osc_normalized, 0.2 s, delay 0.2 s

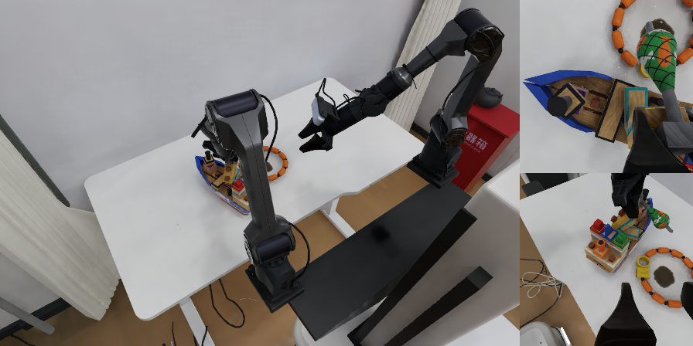R 227 16 266, 43 61 -67, 82 -58 0, 49. L 371 182 169, 20 -28 -94, -79 -61 1, 31. Camera -257 508 932, 53 -37 -77, -57 -82 0

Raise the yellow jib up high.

[0.000, 0.000, 0.000, 0.000, 0.000, 0.000, 0.20, 0.006, 0.000, 0.004, 0.004, -0.006, -0.006, 0.30]
